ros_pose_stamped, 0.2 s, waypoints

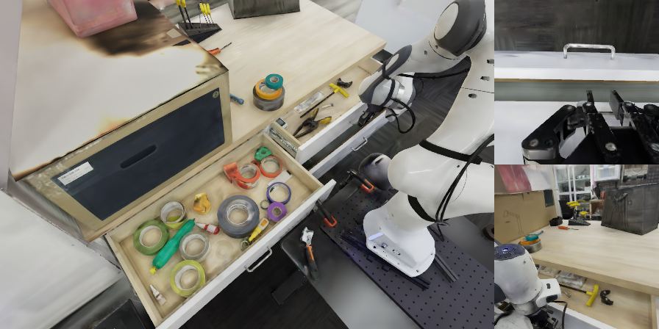R 352 -396 -128, 9 1 -100, -1 100 1, 28. Camera 72 540 800, 41 -35 -84, -65 -76 0
pose: {position: {x: 0.3521, y: -0.3964, z: -0.1278}, orientation: {x: -0.006, y: 0.999, z: 0.005, w: 0.045}}
gripper: {position: 0.0282}

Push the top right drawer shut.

pose: {position: {x: 0.4062, y: -0.4003, z: -0.1318}, orientation: {x: 0.002, y: 0.998, z: 0.000, w: 0.061}}
gripper: {position: 0.0277}
